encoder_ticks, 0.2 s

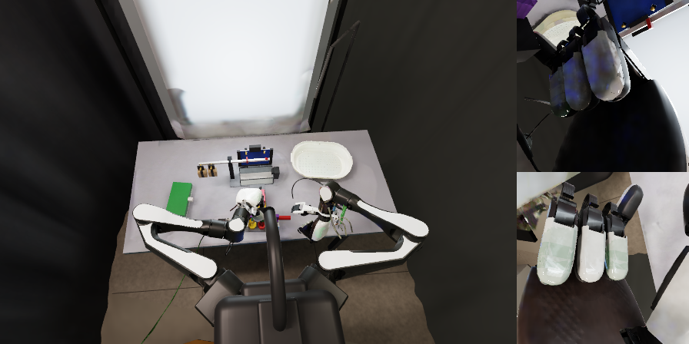R joints -13 -36 38 -154 92 -61, 239 -179 124, 49 14 -86, 87 -4 49, 36, tips 32 100 74, 37 42 79, 25 72 2, 41 69 -11, 56 66 -23. L joints 10 -66 10 75 80 -49, 264 -3 196, -4 -76 -65, 100 -4 -1, 18, tips 29 -95 72, 31 -54 78, 11 -76 7, 25 -76 -5, 40 -76 -18. Camera -139 41 1219, 50 -3 -87, -5 -100 1
1896,1644,2477,293,3091,1352,36,32,100,74,37,42,79,25,72,2,41,69,-11,56,66,-23,2157,1301,2158,2901,2963,1488,18,29,-95,72,31,-54,78,11,-76,7,25,-76,-5,40,-76,-18

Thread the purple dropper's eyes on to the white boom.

1896,1644,2477,293,3091,1352,42,32,100,73,37,42,79,25,72,2,41,69,-11,56,66,-23,2151,1306,2154,2904,2963,1481,0,29,-96,72,31,-54,78,11,-76,7,25,-76,-5,40,-76,-18
